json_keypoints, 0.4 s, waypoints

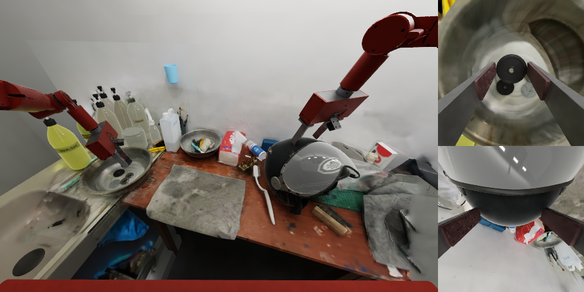R 537 -303 251, 23 11 -97, -37 93 2, 94. L 597 418 79, 9 -23 -97, -92 -38 1, 47. Base. Head 0 38. Camera 108 0 541, 79 0 -61, 0 -100 0
{"right": {"points": [509.5, -316.0, 367.3, 558.1, -355.7, 250.3, 516.5, -249.7, 252.4]}, "left": {"points": [586.9, 446.1, 195.1, 566.2, 405.2, 79.2, 628.6, 431.0, 78.6]}, "base": [0.0, 0.0, 0.000], "head": [0.000, 0.662]}

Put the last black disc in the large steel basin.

{"right": {"points": [509.8, -316.0, 367.3, 558.5, -355.6, 250.2, 516.8, -249.5, 252.4]}, "left": {"points": [590.5, 464.1, 149.8, 574.1, 425.0, 34.0, 626.6, 446.6, 33.2]}, "base": [0.0, 0.1, 0.000], "head": [0.000, 0.660]}
